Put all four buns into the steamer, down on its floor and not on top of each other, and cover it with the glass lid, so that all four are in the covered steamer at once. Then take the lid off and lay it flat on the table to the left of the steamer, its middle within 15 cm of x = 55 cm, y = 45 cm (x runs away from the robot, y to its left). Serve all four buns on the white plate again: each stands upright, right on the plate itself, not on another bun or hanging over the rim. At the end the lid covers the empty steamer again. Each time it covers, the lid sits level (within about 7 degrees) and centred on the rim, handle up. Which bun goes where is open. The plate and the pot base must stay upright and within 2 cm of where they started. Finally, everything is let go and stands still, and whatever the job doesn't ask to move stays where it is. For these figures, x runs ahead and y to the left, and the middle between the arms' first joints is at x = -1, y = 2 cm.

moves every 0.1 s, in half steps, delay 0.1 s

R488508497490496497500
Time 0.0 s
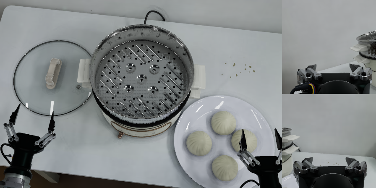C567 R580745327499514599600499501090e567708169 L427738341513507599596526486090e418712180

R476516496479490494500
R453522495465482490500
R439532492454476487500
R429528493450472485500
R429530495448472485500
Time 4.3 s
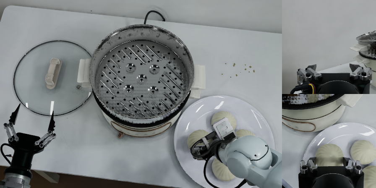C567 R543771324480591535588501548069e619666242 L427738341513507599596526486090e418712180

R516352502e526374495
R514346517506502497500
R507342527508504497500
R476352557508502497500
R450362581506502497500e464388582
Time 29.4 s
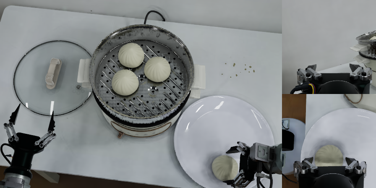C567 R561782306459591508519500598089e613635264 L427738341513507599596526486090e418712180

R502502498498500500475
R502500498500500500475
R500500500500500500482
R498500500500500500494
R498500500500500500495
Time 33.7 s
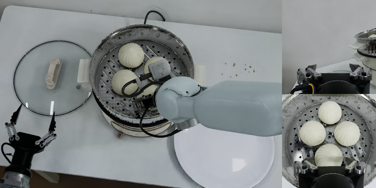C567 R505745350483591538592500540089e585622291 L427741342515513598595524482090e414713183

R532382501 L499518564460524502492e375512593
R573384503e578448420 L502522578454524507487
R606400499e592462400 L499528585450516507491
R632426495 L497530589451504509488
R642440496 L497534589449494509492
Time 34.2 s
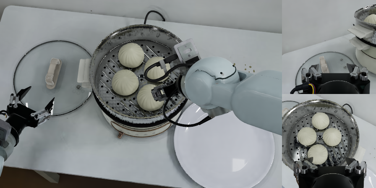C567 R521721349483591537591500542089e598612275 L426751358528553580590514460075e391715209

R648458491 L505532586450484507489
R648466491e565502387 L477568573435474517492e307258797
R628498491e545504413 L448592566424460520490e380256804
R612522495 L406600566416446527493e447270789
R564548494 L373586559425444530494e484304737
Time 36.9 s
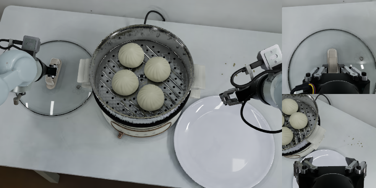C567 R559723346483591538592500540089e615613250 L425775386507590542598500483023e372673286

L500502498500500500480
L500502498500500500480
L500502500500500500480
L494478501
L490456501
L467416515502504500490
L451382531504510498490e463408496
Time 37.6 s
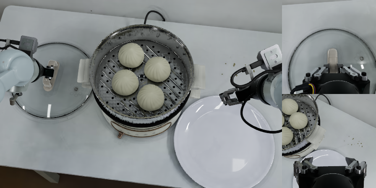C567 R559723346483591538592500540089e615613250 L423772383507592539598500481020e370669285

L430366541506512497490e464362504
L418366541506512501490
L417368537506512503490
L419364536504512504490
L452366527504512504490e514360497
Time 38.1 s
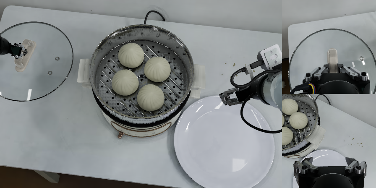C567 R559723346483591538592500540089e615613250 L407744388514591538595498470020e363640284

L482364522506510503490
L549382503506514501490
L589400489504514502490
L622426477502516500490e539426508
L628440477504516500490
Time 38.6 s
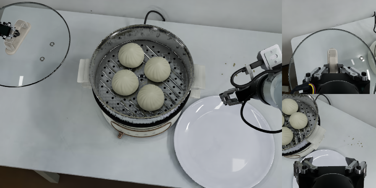C567 R559723346483591538592500540089e615613250 L414719387517591537592499460020e369615284

L632458474504516500490
L638464474504518500490
L644468475504518500490e561454530
L642472475504516500490e572452533
L636478472504516502490
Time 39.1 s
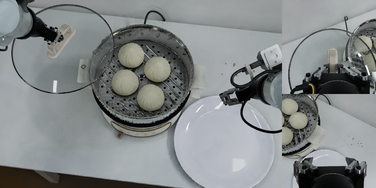C567 R559723346483591538592500540089e615613250 L448713379522591535586499448020e380605290

L634482472504516500490
L642484471502516498490
L642488471502516500490e592470533
L636490474504516500490e597468528
L628488477504514500490
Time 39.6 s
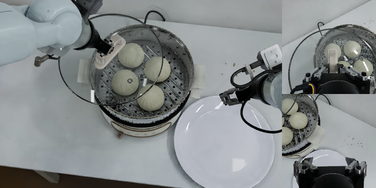C567 R559723346483591538592500540089e615613250 L481712370526591532578499438020e399598298

L597486488504506500490
L574488494
L536488502
L517488506
L505488512
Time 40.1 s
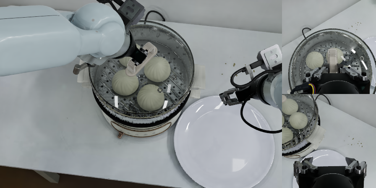C567 R559723346483591538592500540089e615613250 L499712365527591531575500434020e413596302

L505488510
L507488509
L505488508
L503492506
L502496504
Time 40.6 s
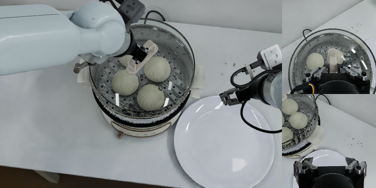C567 R559723346483591538592500540089e615613250 L499711366528591532575500434020e413596302

hold
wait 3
L498524500
L496546498
L493558495
L493554493
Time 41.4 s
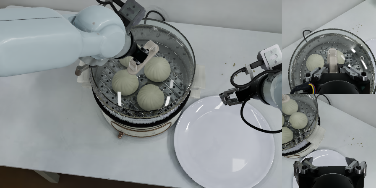C567 R559723346483591538592500540089e615613250 L499715367528590533575500434020e413598304

L497542494
L496534498
L496522498498500500536
L496512498498500500536
L496506496498500500530
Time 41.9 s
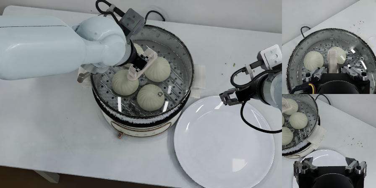C567 R559723346483591538592500540089e615613250 L499722367528590533575500434034e415602306

L495508492498500500512
L495508492
L495510492
L495508492
L495508494
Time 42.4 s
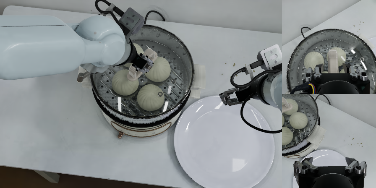C567 R559723346483591538592500540089e615613250 L499722367528590533575500434055e414602306

L498506496
hold
hold
hold
hold
L500500500500500500460
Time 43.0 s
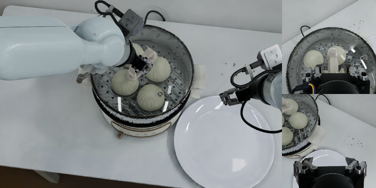C567 R559723346483591538592500540089e615613250 L499723366528590532575500434055e414603306

L500500500500500500460
L500500500500500500460
L500500500500500500474
L500500500500500502480
L500500500500500502480
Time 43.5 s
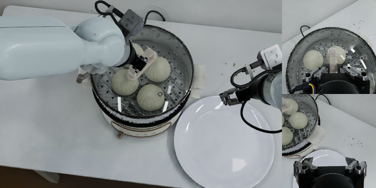C567 R559723346483591538592500540089e615613250 L499723366528590532575500434020e414602306

L500500502500500500480
L500476500
L500452500
L499412506
L499386510
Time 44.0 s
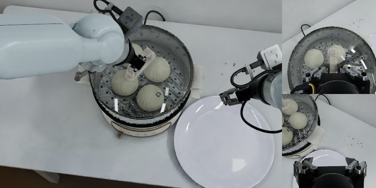C567 R559723346483591538592500540089e615613250 L497719365527592530575500434020e413600304

L458402518
L418434520
L375472521e420480450
L369486517e422486450
L361496518
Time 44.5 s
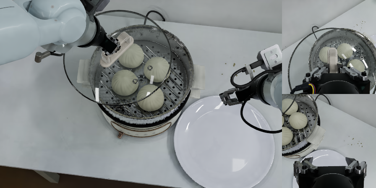C567 R559723346483591538592500540089e615613250 L479704368528591531575499433020e398593294

L363500520
L365504520
L365502520e443504454
L364508524e456502458
L362512526
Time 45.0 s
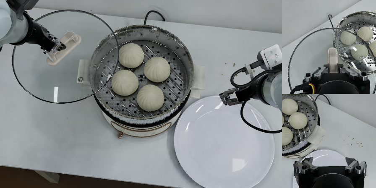C567 R559723346483591538592500540089e615613250 L444708370528591530574499433020e380596283

L366530526
L372542525
L388568522e484528506
L397588519e492536521
L425610512
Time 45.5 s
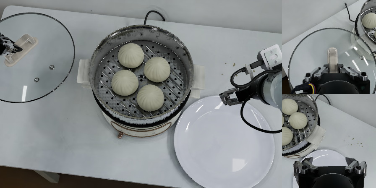C567 R559723346483591538592500540089e615613250 L414721375529591531575499434020e372603280

L449624509
L482632504
L501634506e503588546
L519630506e509592545
L527624505
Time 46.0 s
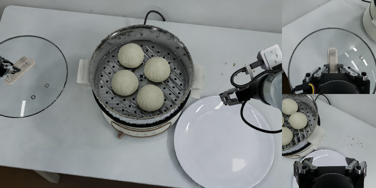C567 R559723346483591538592500540089e615613250 L405754375528591531575500434020e372620290

L521596506
L513570507
L503540514e505540510
L501524514e500530504
L503506514504500500536
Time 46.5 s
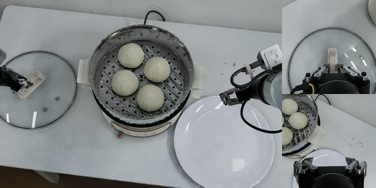C567 R559723346483591538592500540089e615613250 L408775374528591530575499434020e376635297

L501496512504500500536
L503496508502500500530
L503496506500500500511
L503496506
L503496506
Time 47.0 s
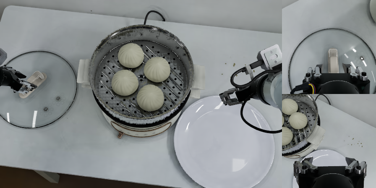C567 R559723346483591538592500540089e615613250 L408775375528591531575500434054e376636297

L502498504
hold
hold
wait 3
R477500510 L491474491
R452502519 L484448482
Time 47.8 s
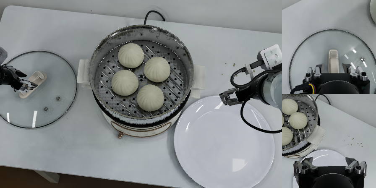C567 R558723347483591538592500540089e614612252 L409774376528591532575500434054e375635297

R407502534 L478432478
R378504543e416460607 L481434474
R358504547e397462617 L490460483e468482463
R358506549500494496500 L499486492e482500482
R363524552500494498500 L504500498
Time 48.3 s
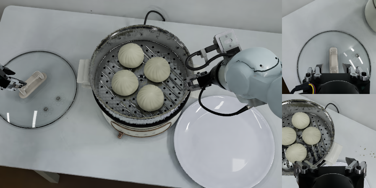C567 R534723357483591539592501538089e599607271 L404761372527591532575500434054e369627289

R373540553 L502502498
R417556539 L500502496
R452560527
R485540512
R492516503
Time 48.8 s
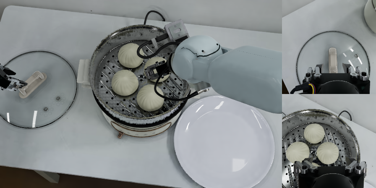C567 R513732367483591539592500540089e582612289 L405761371528591532575500434054e368628288

hold
hold
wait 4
R497520506
R491542515
R490562519
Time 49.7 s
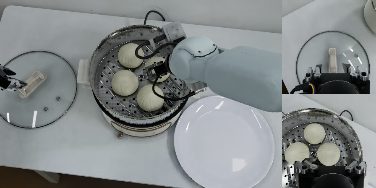C567 R512735369482591539591500541089e580615291 L405761371528591532575500434054e368628288

R488568523
R494554517
R495538509
R498518504
R502508500
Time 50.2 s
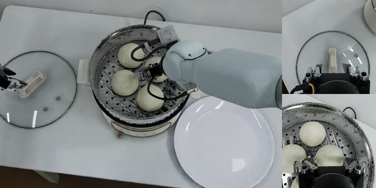C567 R510747373482591538591501541089e575622296 L405761371528591532575500434054e368628288

R504504500
R504502500
R504502500
R504502500
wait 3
R500500500500500500475
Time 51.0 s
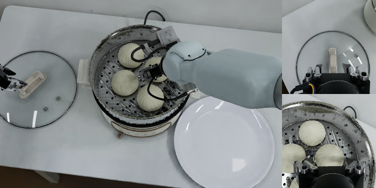C567 R510748373483591538591500541089e574623297 L405761371528591532575500434054e368628288

R500500500500500500475
R500500500500500500482
R500500500500500500494
hold
hold
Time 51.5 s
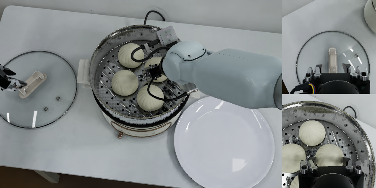C567 R510748373483591538591500541069e575622296 L405761371528591532575500434054e368628288

hold
R500476500500500500506
R500450500
R506406499
R510376495502496500500
R539380472504494500500
R567402447504496502500
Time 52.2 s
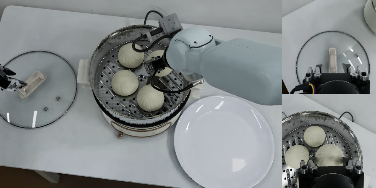C567 R512730370483591537590500543069e580613290 L405761371528591532575500434054e368628288

R596450418500496502500
R605478411500496502500
R611508402498496500500e588486399
R607518403500496502500e580494397
R601540407
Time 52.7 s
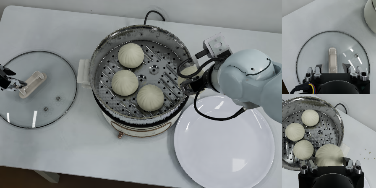C567 R535723350480591537587499548069e600605269 L405761371528591532575500434054e368628288

R595556410500498502500
R570588422498496502500
R552612440
R520636462496496500500
R498646482494494501500
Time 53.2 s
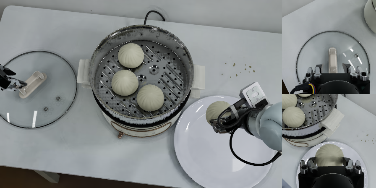C567 R553742334478590538586499552069e612614257 L405761371528591532575500434054e368628288

R476648498496494498500
R467646507496494498500e465600588
R468624503496494498500e470594563
R478600502
R488566499
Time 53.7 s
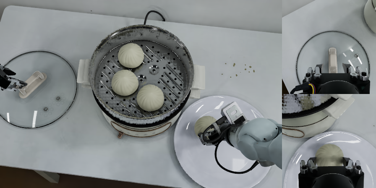C567 R548775335477591536584500555069e606633274 L405761371528591532575500434054e368628288

R494542499
R496518502500498500521
R496506502500498500521
R496500502500498500516
hold
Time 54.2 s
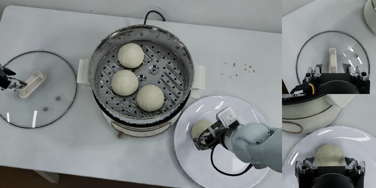C567 R548782335477591535583500556087e604639278 L405761371528591532575500434054e368628288

hold
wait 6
R500478500
R500456500
R502414504502502502500
R504388502502506502500
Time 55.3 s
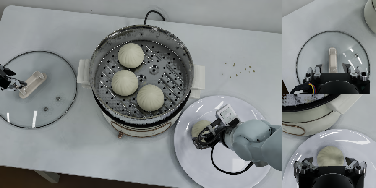C567 R547776334477591534582500557089e605635275 L405761371528591532575500434054e368628288

R503368506502508502500e548444421
R503362508502508502500e548450415
R499354514504510504500
R497354512506510501500
R475360515506508501500
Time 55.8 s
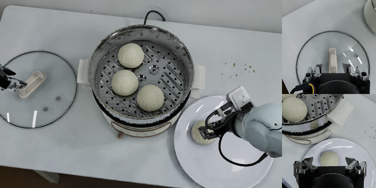C567 R548746333479592534586500551089e613621260 L405761371528591532575500434054e368628288

R455368515504506502500
R422402520504506502500
R394432521504506500500e436436567
R371476515502502498500e412446601
R365498518502500498500
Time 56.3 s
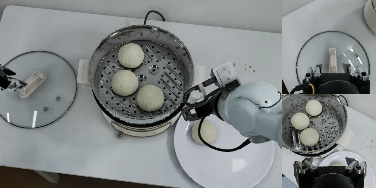C567 R531722337481591538590501543089e608610262 L405761371528591532575500434054e368628288

R381534520498502498500
R400556526
R438562522498502498500
R468558517
R491534509e490530521
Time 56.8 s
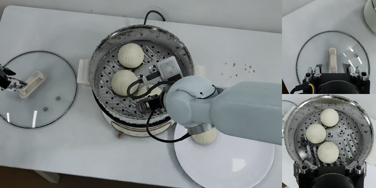C567 R508731344482591538591500541089e589610284 L405761371528591532575500434054e368628288

R498514500e501518506
hold
hold
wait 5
R497520508
R494540517
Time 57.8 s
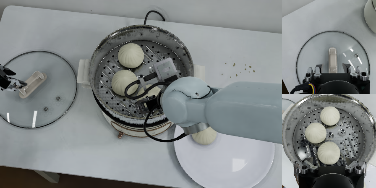C567 R507734345483591538591500541089e587614287 L405761371528591532575500434054e368628288

R490560521
R488568523
R492556517
R495538509e491536515
R496520504e499522506
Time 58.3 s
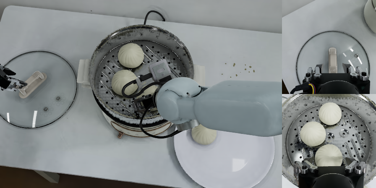C567 R505746350483591538591500541089e583622292 L405761371528591532575500434054e368628288

R498508500
hold
hold
hold
R500500500500500500475
R500500500500500500475
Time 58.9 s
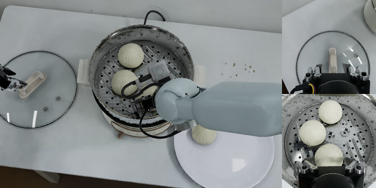C567 R505748350483591538591500541086e583624293 L405761371528591532575500434054e368628288

R500500500500500500482
R500500500500500500494
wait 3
R500476500500500500506
R500452502
R506412503502496500500
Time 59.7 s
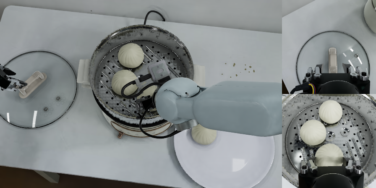C567 R505745350483591537591500541069e584622291 L405761371528591532575500434054e368628288

R516386502502494500500
R554392498504492502500e571450428
R590412495504490502500e589464408
R625454485502492502500
R639478486502492502500
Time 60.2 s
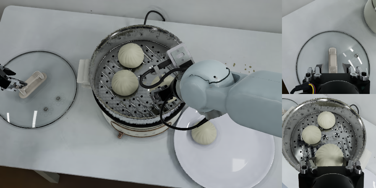C567 R516724348480591536587499549069e596612277 L405761371528591532575500434054e368628288

R646510477498494502500
R645522479500494502500e566512403
R636548478500494502500e548514423
R631562483500494500500
R613588480498494500500
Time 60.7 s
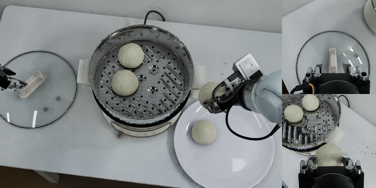C567 R549729343475590535581500559069e613615256 L405761371528591532575500434054e368628288

R597606484498494500500
R572628479496492498500
R556638482496490498500
R532644481496488498500
R524648483496490498500
